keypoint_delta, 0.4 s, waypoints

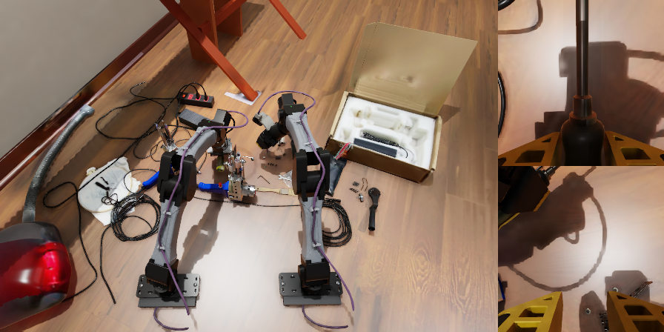R 34 856 690, -58 80 16, 54 22 81, 26. L -135 932 698, -1 95 32, 100 0 5, 24. Camera 981, -2 83 56, 100 2 0

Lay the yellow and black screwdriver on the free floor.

R494548518545531483522514487 L499494498476499502523499505
